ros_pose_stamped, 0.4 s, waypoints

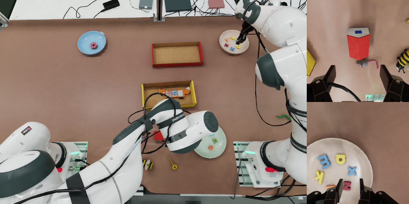R 690 -507 93, 0 -1 -100, -92 39 0, 34. L 101 -11 120, 2 38 -93, -100 5 0, 76. Camera -12 26 938, 33 2 -94, -1 -100 -2
right_pose: {position: {x: 0.6899, y: -0.5072, z: 0.0935}, orientation: {x: 0.552, y: -0.834, z: 0.002, w: 0.004}}
right_gripper: {position: 0.0340}
left_pose: {position: {x: 0.1012, y: -0.0111, z: 0.1196}, orientation: {x: -0.677, y: 0.710, z: 0.132, w: 0.141}}
left_gripper: {position: 0.0759}

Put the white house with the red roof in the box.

right_pose: {position: {x: 0.6888, y: -0.5055, z: 0.0960}, orientation: {x: 0.552, y: -0.834, z: 0.000, w: 0.002}}
right_gripper: {position: 0.0347}
left_pose: {position: {x: 0.1013, y: -0.0042, z: 0.0871}, orientation: {x: -0.678, y: 0.710, z: 0.132, w: 0.139}}
left_gripper: {position: 0.0762}
